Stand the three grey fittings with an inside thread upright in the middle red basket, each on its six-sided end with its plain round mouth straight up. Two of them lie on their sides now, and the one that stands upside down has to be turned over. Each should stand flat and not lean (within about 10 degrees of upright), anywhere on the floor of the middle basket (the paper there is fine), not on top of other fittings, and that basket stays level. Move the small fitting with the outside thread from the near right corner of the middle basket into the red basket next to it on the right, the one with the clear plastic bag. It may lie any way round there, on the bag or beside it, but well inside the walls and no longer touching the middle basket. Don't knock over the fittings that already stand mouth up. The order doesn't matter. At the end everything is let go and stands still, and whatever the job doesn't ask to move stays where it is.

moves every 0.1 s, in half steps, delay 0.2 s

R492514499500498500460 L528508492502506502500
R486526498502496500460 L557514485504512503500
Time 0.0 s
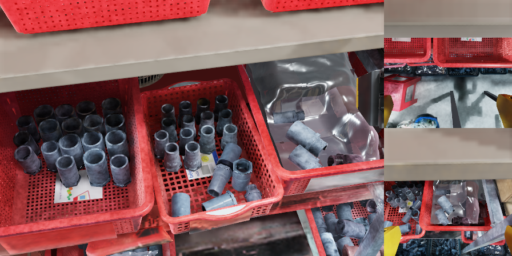C549 R561595356485553583598501518094 L427597330491587548598500519094

R481530495504494501481 L572514482508516503500
R476526496506492501500 L572510480513514504500
R476526498506492501500 L570518479512512504500
R478530498504492501500 L566524481510510504500
R478532498504492501500 L560532490508510501500
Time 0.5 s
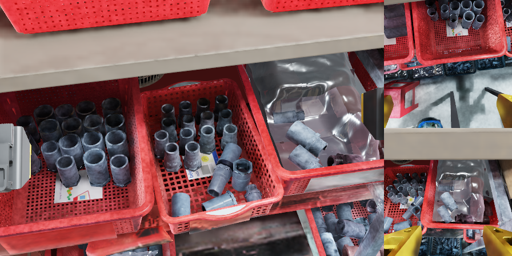C549 R559602355482553583598501521055 L442602326497586551600501503094

R478530500506492501500 L560538496508510501500
R478528500506492501500 L557542497506510501500
R480528499506492501500 L554546503506508501500
R482528499506492501500 L551548509506508501500
R482526499506492501500 L549548510504508499500
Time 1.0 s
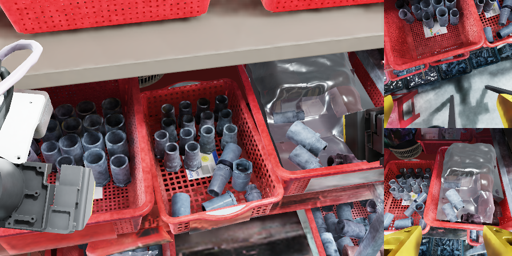C549 R555611355478552582597500526055 L457611325503584555599503489094

R480526501506490501500 L549550512504508499500
R480526501506488501500 L550552514506508499500
R480524499504488503500 L549552512504508501500
R478524500504486503500 L548554514504510501500
R475522502506484501500 L550556518504510499500
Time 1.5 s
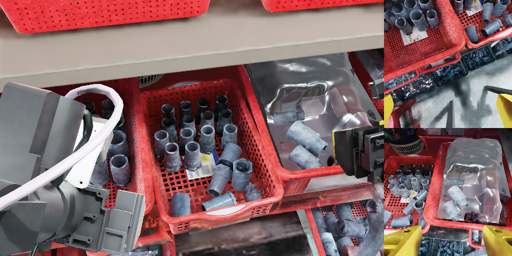C549 R554619356476552582596500528055 L470623328510582556597504477094

R477522504506484501500 L548558518502510500500
R477524506506482501500 L547556522500510500500
R476526508504482503500 L550554529500512500500
R478528509502482502500 L548554530500512498500
R480528511502482502500 L546548538500514498500
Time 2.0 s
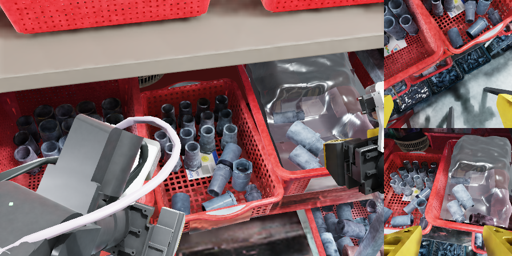C549 R552625357471549582594500534055 L481634333516581557594504467094

R482526511504482503500 L549542547500516498500
R484524512502484502500 L551536549498518498500
R484526510502482502500 L552530553499520496500
R486522512502482502500 L554516564503520492500
R486522510502484502500 L554500568508520491500
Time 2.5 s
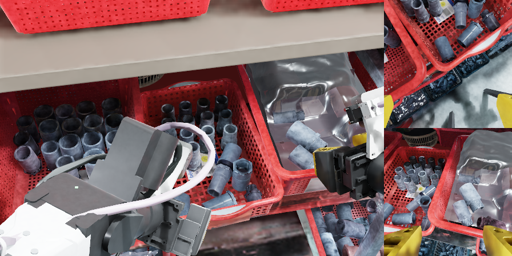C549 R549631360463549579591501542055 L490647343520582553591504459094

R487514506504486501500 L540492551507516493500
R487510504504486501500 L529490547505512493500
R489508504502488500500 L524488549506510491500
R489508506502488502500 L522488550508508491500
R489504506504490503500 L519488544505508493500
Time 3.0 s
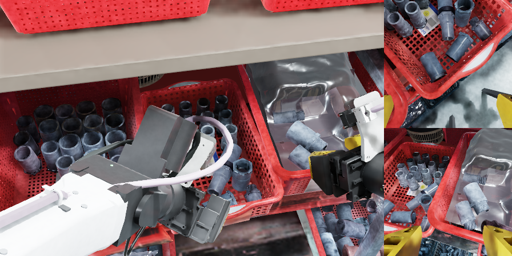C549 R549635362459549577589501546055 L496650351526582552588502453094

R491502505504490503500 L516486537505508493500
R491504503502492502500 L516484537507506493500
R491502503502492502500 L514484535507506493500
R491502503502492500500 L514484535507506493500
R491502503504492501500 L513484535505506493500
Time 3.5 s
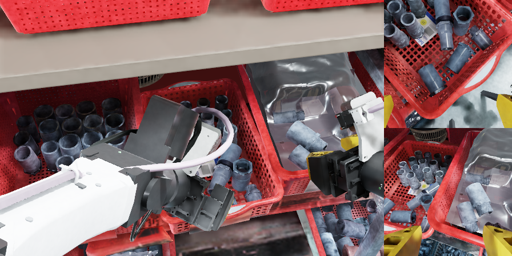C549 R548636363457549576588502548055 L498652355529581551587501450094

R493500503504492501500 L513484533505504493500
R494498501502494502500 L512482526507504493500
R494498499502494502500 L509480522507504495500
R492496499502494502500 L507480519507502495500
R494496501502494502500 L507480519505502495500
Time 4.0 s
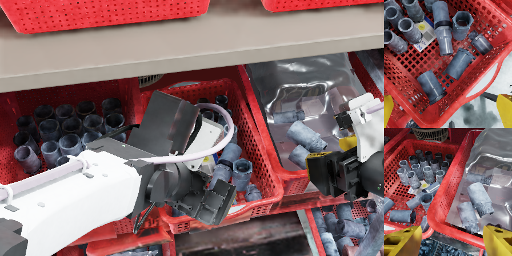C549 R548637363456549575587501549055 L499652358530581551586500449094

R494496501 L507480519505502495500
R496496501 L506484515505502497500
R498494502 L503492509
R500496502 L502498502
R500496502
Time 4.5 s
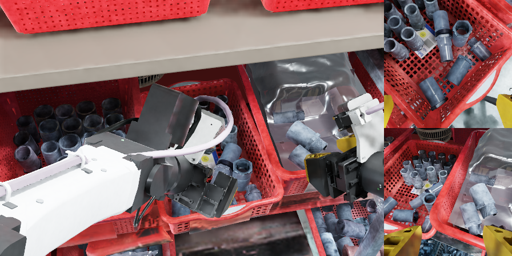C549 R547637363454548574586502552055 L500650360532579552585500448094

R502496502
R502496502
R502496502
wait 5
R489500502498506514500 L509508518500508500460
R479502503493510529500 L519516534500518500460
R472510497485516544500 L527526543500526502476
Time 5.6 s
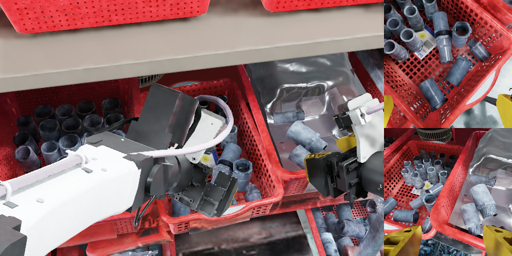C549 R547636364454547575586502551055 L501650361533579552585500447073

R463528488473516552500 L530530539500532502494
R464532486470518556500 L534528538502534500500
R466530486470518556500 L534528538502536500500
R470530487468520556500 L535530536502536500500
R474530488468520556500 L533532534500536500500
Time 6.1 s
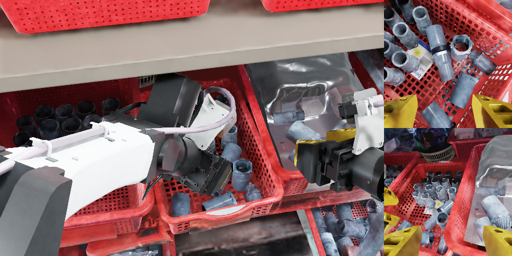C549 R541634366449535578586527544055 L506656371540579546575501434049

R477528490468522556500 L534534528500538500500
R480530489468522556500 L533536522498538500500
R487530490473518540500 L525528508498528500500
R492530488474516536500 L524526500496526501500
R491524490478516535500 L525526498496526501500
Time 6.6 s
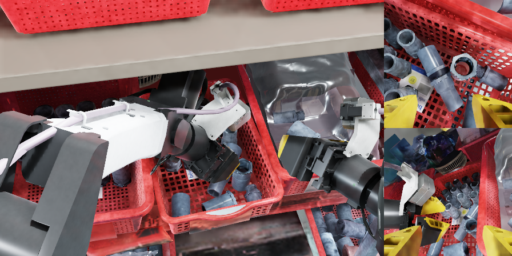C549 R536634365445526580574559532055 L512662380549579538559502419049

R489524490478514533500 L526526500496526501500
R495528491480512525500 L519524493496518501500
R497526491482512521500 L518522489494516501500
R497524491485510520500 L520518487494516501500
R498524489485510518500 L522518487494518501500
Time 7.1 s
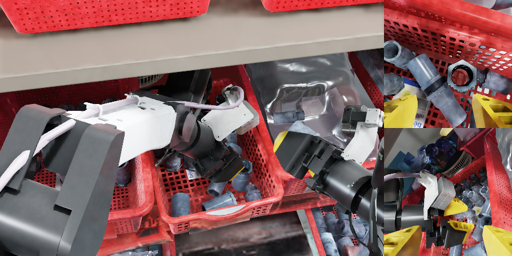C549 R534634365445522581565571525055 L515665381552579532551502414049

R498524489485510518500 L523520486491518503500
R496522489485510518500 L525520484491518503500
R497524491485510518500 L527520484494516501500
R499524492488508512500 L521516483494514501500
R501526492488508508500 L517514483494510501500
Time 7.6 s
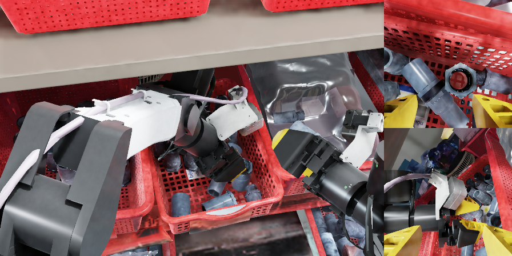C549 R533633364446519582558579520055 L516667382553581527544501410049

R501524492491506505500 L515512482494508499500
R503522492491506503500 L515510482494506499500
R504522490492504501500 L515512482494506499500
R503518492494504499500 L513512482494504499500
R501510496 L511510484496504499500
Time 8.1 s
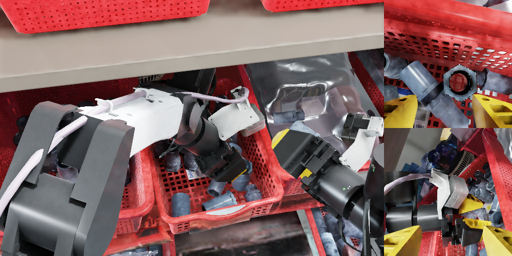C549 R533635364447520582556582516055 L517668382553581524541500409049

R500504498 L506508489
L501508492
L497508493
L497508493
L497508495
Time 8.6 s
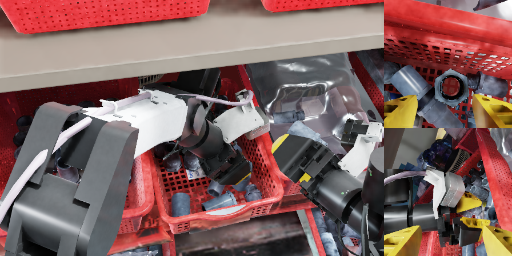C549 R533637364448522583556582514055 L519668381554581523540499408049

L497508493
L497506495
L498504498
hold
hold
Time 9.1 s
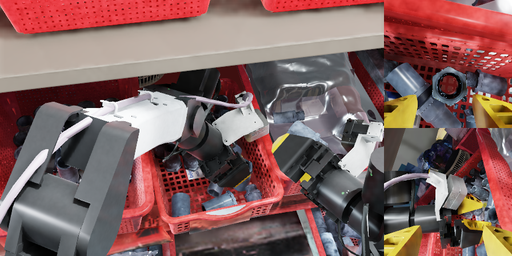C549 R533636364448521583556582514055 L519669380554581522540499408049

L508510501
L514518500500498500500
L518522501
L514518500
L509514506498494502500
L507512509500492502500
L508512513500492500500
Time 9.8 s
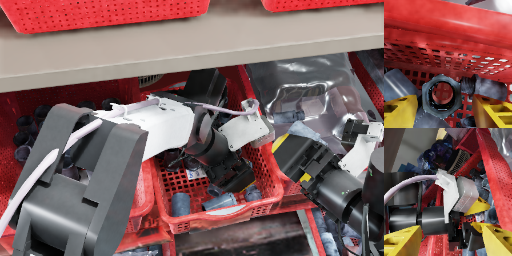C549 R533636364448521583556582514055 L521673379554582520538498408049

L510508516502494500500
L509508518504494501500
L509500520504494501500
L505498519504494501500
L501496520504494501500
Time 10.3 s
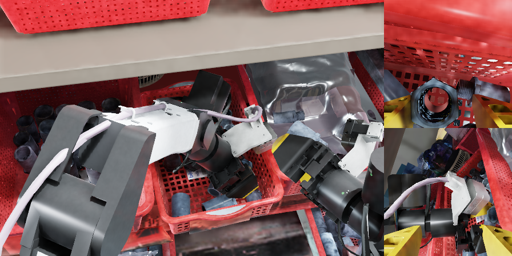C549 R533636364448521583556582514055 L523675378554582520538497408049

L499494520504494501500
L499494520504494501500
L501494520504494501500
L499494516504494501500
L500494512
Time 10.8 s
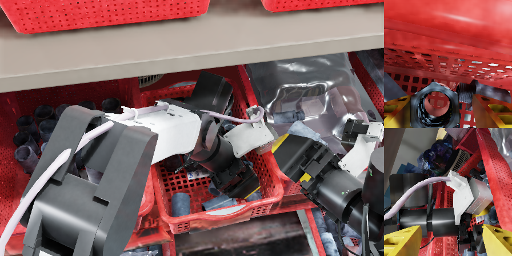C549 R533636364448521583556582514055 L523676379554582520539497408049

L501494506
L501494504
L501496504
L502496502
L502496500
